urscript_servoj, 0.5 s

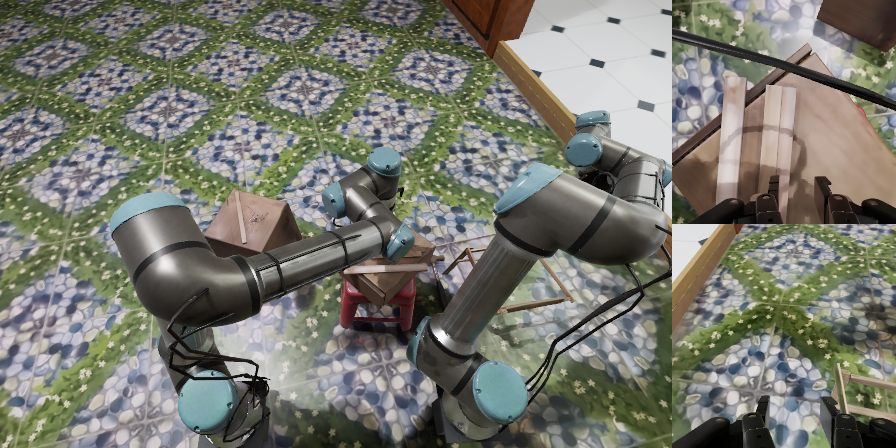R joints 47 -60 80 -94 -124 -57, 444 -740 436, -54 -26 -80, -36 93 -7, 45. L joints 34 -75 97 -112 -90 30, 430 -90 433, 0 0 -100, 100 8 0, 32. Camera -127 20 1312, 57 0 -82, -3 -100 -2
servoj([0.8268, -1.0514, 1.3909, -1.6418, -2.1672, -1.0001]) # right
rq_move(123) # right
servoj([0.5888, -1.3137, 1.6969, -1.9570, -1.5737, 0.5169]) # left
rq_move(161) # left

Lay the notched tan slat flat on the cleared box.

rq_move(124) # right
servoj([0.8871, -1.1579, 1.5937, -2.0057, -1.5716, 0.2453]) # left
rq_move(160) # left
